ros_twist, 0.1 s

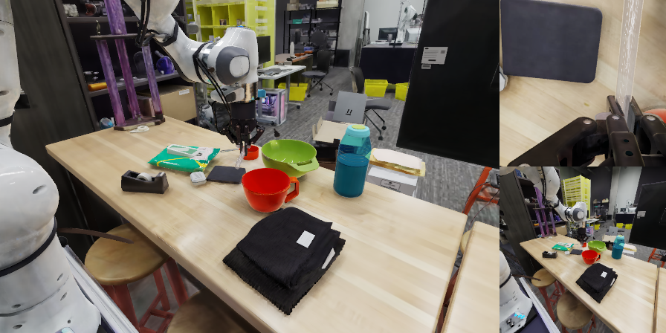R 581 25 120, 1 2 -100, 46 -89 -1, 10. Camera -28 -473 482, 70 54 -47, 61 -79 -2

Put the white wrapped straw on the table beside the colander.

twist: {linear: {x: 0.003, y: -0.002, z: -0.106}, angular: {x: 0.00, y: 0.06, z: -0.24}}
gripper: {position: 0.009}
